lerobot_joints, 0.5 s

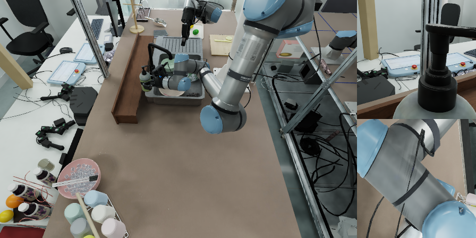R joints 26 -31 102 -68 106 -81, 380 203 433, 18 74 -64, 15 62 77, 0. L joints -37 -116 -104 35 70 144, 613 258 209, 81 -46 -36, -49 -87 -1, 66. Camera 378 1117 1003, 2 -58 -81, -100 -4 1
{"right_j1.pos": 26.4, "right_j2.pos": -31.2, "right_j3.pos": 102.2, "right_j4.pos": -68.2, "right_j5.pos": 105.6, "right_j6.pos": -80.6, "right_grip.pos": 0, "left_j1.pos": -36.7, "left_j2.pos": -116.4, "left_j3.pos": -104.2, "left_j4.pos": 34.6, "left_j5.pos": 70.1, "left_j6.pos": 143.9, "left_grip.pos": 75}

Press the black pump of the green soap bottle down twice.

{"right_j1.pos": 26.4, "right_j2.pos": -31.2, "right_j3.pos": 102.2, "right_j4.pos": -68.2, "right_j5.pos": 105.6, "right_j6.pos": -80.6, "right_grip.pos": 0, "left_j1.pos": -22.1, "left_j2.pos": -102.7, "left_j3.pos": -128.8, "left_j4.pos": 35.9, "left_j5.pos": 69.0, "left_j6.pos": 155.4, "left_grip.pos": 30}
